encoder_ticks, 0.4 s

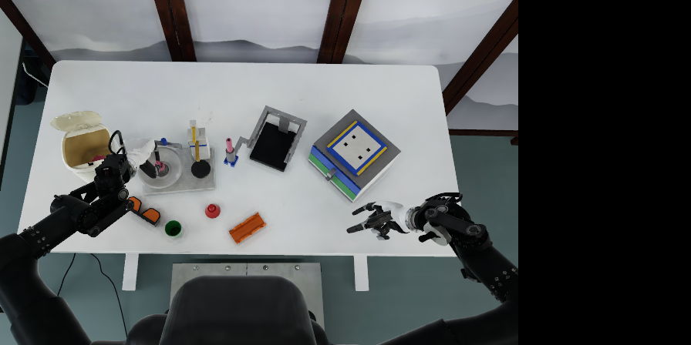R joints 102 -67 -46 96 -1 19 -20, 318 -276 159, 8 95 -30, 60 -29 -75, 90, tips -54 103 180, -55 208 187, -61 125 142, -81 131 131, -100 135 121. L joints -67 37 -3 -78 68 -5 33, 498 217 92, 4 -49 -87, 100 9 -1, 8, tips 44 117 193, 51 155 204, 49 121 147, 71 121 140, 92 120 134. Camera 59 -41 1165, 36 -1 -93, 0 -100 1
3209,1283,1520,3144,2031,2265,1816,90,-54,103,180,-55,208,187,-61,125,142,-81,131,131,-100,135,121,1280,2474,2010,1159,2820,1992,2423,8,44,117,193,51,155,204,49,121,147,71,121,140,92,120,134

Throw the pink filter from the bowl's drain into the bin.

3209,1283,1520,3144,2031,2265,1816,90,-54,103,180,-55,208,187,-61,125,142,-81,131,131,-100,135,121,1347,2595,1841,1136,2826,1959,2285,0,44,116,193,51,156,204,49,121,147,71,121,140,92,120,134
